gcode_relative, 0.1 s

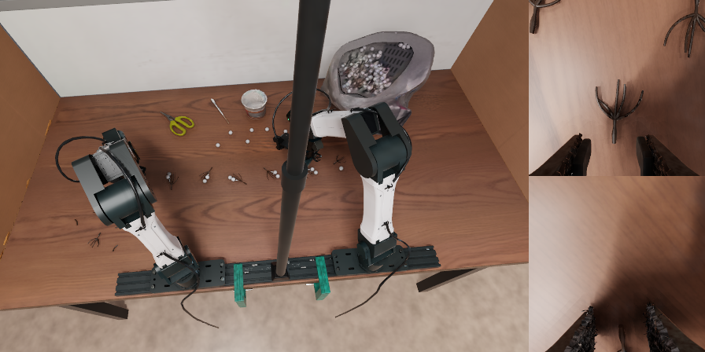R 341 -102 14, 9 11 -99, 77 -64 0, 27. L 274 440 44, 5 33 -94, 98 -20 -1, 27. Camera -199 43 879, 51 -3 -86, -8 -100 -2

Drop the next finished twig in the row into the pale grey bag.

T1 G91 G1 X0.0 Y0.0 Z0.0 A0.0 B0.0 C0.0 S20.8
T2 G91 G1 X0.0 Y0.0 Z0.0 A0.0 B0.0 C0.0 S26.6
